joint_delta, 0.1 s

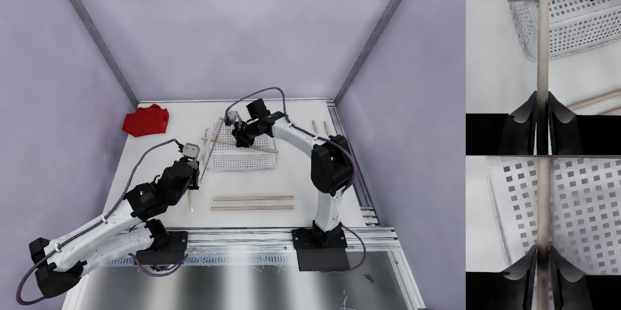R joints 30 113 90 -33 -30 -37, 383 -2 124, 17 69 -71, 97 -24 0, 14. L joints -52 45 41 -32 -30 -19, 209 155 200, 82 -25 -51, -29 -96 0, 11. Camera -114 14 860, 51 1 -86, -1 -100 -2

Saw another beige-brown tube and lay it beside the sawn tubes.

R500498490508500499486 L533622556546518498489
